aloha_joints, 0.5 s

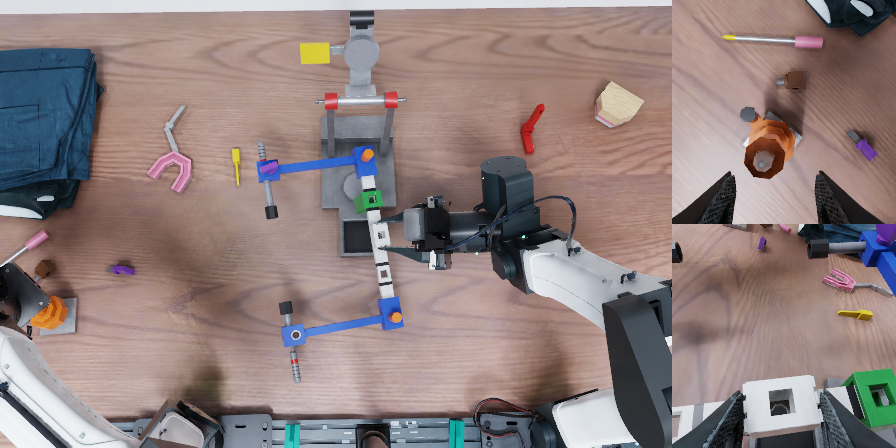R joints 15 95 37 14 -63 -58, 280 -19 113, 9 94 -32, 96 1 29, 36. L joints 53 67 56 -49 6 10, 179 475 178, 37 35 -86, 69 -73 0, 38. Camera 22 55 891, 33 0 -94, -1 -100 0
[0.933, 1.170, 0.978, -0.862, 0.102, 0.175, 0.41, 0.270, 1.650, 0.639, 0.245, -1.091, -1.008, 0.39]

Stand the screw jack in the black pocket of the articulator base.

[0.759, 1.216, 1.015, -0.864, -0.199, -0.362, 0.43, 0.270, 1.650, 0.639, 0.245, -1.091, -1.008, 0.00]
